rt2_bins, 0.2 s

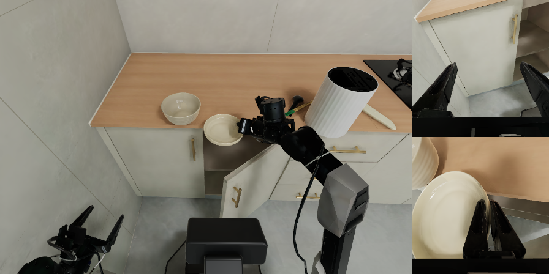R 443 -96 247, 73 46 -51, 23 -86 -45, 9. L 145 304 200, 97 -21 -14, -23 -96 -15, 86. Camera -64 20 753, 66 1 -75, 0 -100 -1

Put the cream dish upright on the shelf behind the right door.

0 120 144 128 126 128 140 255 137 118 143 137 132 117 66
